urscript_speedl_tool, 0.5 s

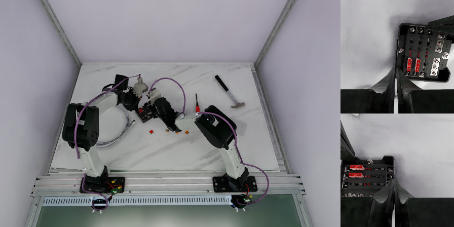R -93 905 569, -54 39 74, 81 0 59, 2. L -177 903 567, 44 81 38, 67 -1 -75, 4. Camera 945, 1 86 50, 100 -1 0

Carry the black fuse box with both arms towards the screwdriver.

speedl(in_tool([0.104, 0.032, -0.061, 0.04, 0.04, 0.00]), a=5) # right
rq_move(255) # right
speedl(in_tool([0.088, 0.013, -0.064, 0.02, 0.00, -0.04]), a=5) # left
rq_move(255) # left
